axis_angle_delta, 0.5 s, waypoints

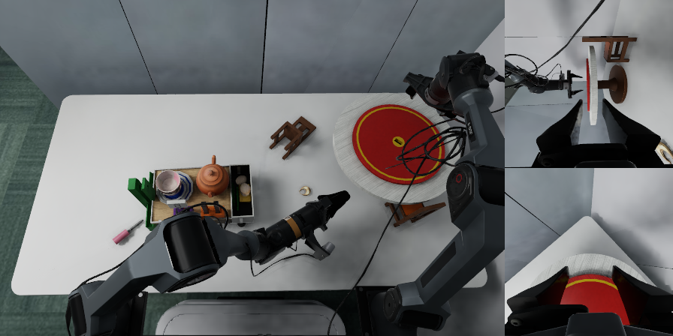R 480 -453 179, 32 -29 -90, -65 -76 1, 75. L 238 -209 133, 50 -87 -3, -1 3 -100, 34. Camera 2 12 837, 41 -2 -91, -1 -100 1

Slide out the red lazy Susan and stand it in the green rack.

right position: 0.0 0.1 0.0; rotation: -0.03 -0.49 -0.87 0.2; gripper: 7.6
left position: -0.6 -0.3 0.6; rotation: -0.66 -0.63 -0.40 2.2; gripper: 3.4
